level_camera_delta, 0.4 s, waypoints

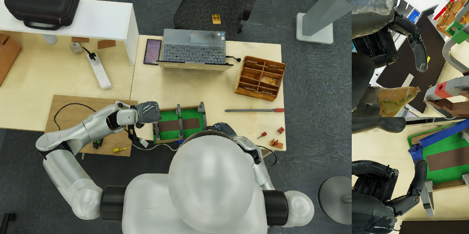R 133 1151 297, -52 85 -6, -29 -11 95, 39, tips 26 105 128, 18 150 137, 2 107 74, -19 110 78, -39 109 74. L -103 1136 397, -2 86 51, -98 9 -19, 24, tips 55 -113 114, 57 -144 129, 28 -105 67, 7 -114 72, -12 -119 68. Camera 1323, 0 94 33, 100 0 0

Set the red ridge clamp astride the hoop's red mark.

R667501504500526501498 L442486484494461475506t500499500i500500500
